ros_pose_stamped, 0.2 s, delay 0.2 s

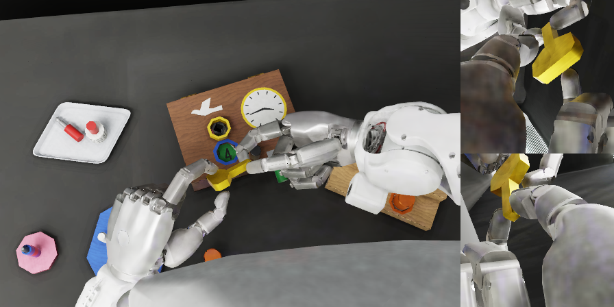R 371 -1 217, -40 91 4, -54 -27 80, 8, tips -42 -90 190, -41 -102 190, -22 -77 97, -3 -81 92, 17 -86 82. L 349 40 219, 51 -84 -20, 72 29 62, 30, tips -44 82 195, -42 119 195, -17 81 98, 1 83 91, 21 85 83. Camera 196 38 899, 27 -3 -96, -10 -99 0
right_pose: {position: {x: 0.3714, y: -0.0010, z: 0.2165}, orientation: {x: -0.352, y: 0.597, z: 0.716, w: 0.084}}
right_gripper: {position: 0.0076}
right_thumb: {thumb_x: -0.0418, thumb_y: -0.0896, thumb_z: 0.1903}
right_index: {index_x: -0.0407, index_y: -0.1017, index_z: 0.1902}
right_middle: {middle_x: -0.0220, middle_y: -0.0770, middle_z: 0.0966}
right_ring: {ring_x: -0.0027, ring_y: -0.0807, ring_z: 0.0915}
right_little: {little_x: 0.0170, little_y: -0.0862, little_z: 0.0825}
left_pose: {position: {x: 0.3490, y: 0.0402, z: 0.2193}, orientation: {x: 0.587, y: 0.507, z: -0.104, w: 0.623}}
left_gripper: {position: 0.0298}
left_thumb: {thumb_x: -0.0439, thumb_y: 0.0821, thumb_z: 0.1947}
left_index: {index_x: -0.0419, index_y: 0.1194, index_z: 0.1947}
left_middle: {middle_x: -0.0174, middle_y: 0.0805, middle_z: 0.0982}
left_ring: {ring_x: 0.0010, ring_y: 0.0826, ring_z: 0.0913}
left_little: {little_x: 0.0213, little_y: 0.0849, little_z: 0.0834}

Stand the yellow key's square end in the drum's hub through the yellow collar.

right_pose: {position: {x: 0.3717, y: -0.0014, z: 0.2167}, orientation: {x: -0.352, y: 0.598, z: 0.716, w: 0.084}}
right_gripper: {position: 0.0000}
right_ring: {ring_x: -0.0028, ring_y: -0.0808, ring_z: 0.0914}
left_pose: {position: {x: 0.3507, y: 0.0385, z: 0.2196}, orientation: {x: 0.586, y: 0.507, z: -0.105, w: 0.623}}
left_gripper: {position: 0.0000}
left_thumb: {thumb_x: -0.0384, thumb_y: 0.0923, thumb_z: 0.1893}
left_index: {index_x: -0.0376, index_y: 0.1070, index_z: 0.1894}
left_middle: {middle_x: -0.0175, middle_y: 0.0806, middle_z: 0.0981}
